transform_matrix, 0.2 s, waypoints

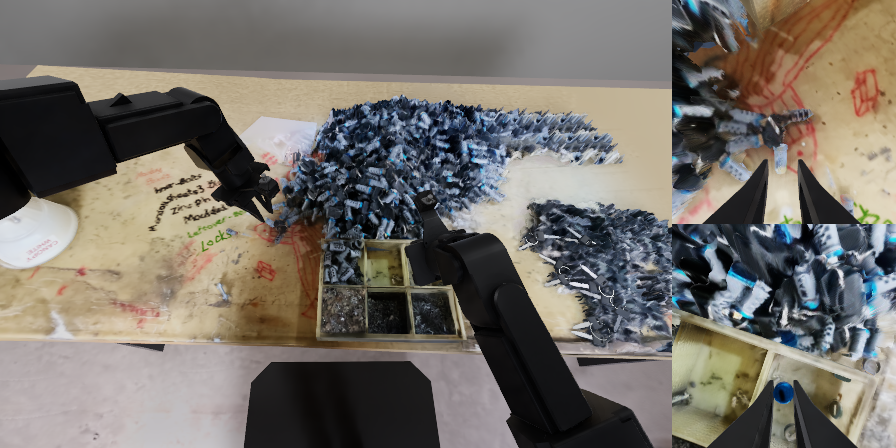R 434 -131 50, 43 14 -89, 31 -95 0, 15. L 529 164 43, -26 -36 -90, -81 58 0, 22. Base. Camera 216 25 559, 49 -1 -87, -1 -100 1
right matrix: 0.847 0.314 0.428 0.434 0.280 -0.949 0.142 -0.131 0.451 0.000 -0.893 0.050; gripper: 0.015
left matrix: -0.521 -0.814 -0.258 0.529 -0.732 0.581 -0.357 0.164 0.440 0.003 -0.898 0.043; gripper: 0.022
base: 0.000 0.000 0.000

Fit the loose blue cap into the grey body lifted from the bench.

right matrix: 0.848 0.314 0.426 0.434 0.281 -0.949 0.141 -0.131 0.449 0.000 -0.893 0.049; gripper: 0.009
left matrix: -0.522 -0.814 -0.256 0.530 -0.732 0.581 -0.356 0.164 0.439 0.001 -0.899 0.044; gripper: 0.023
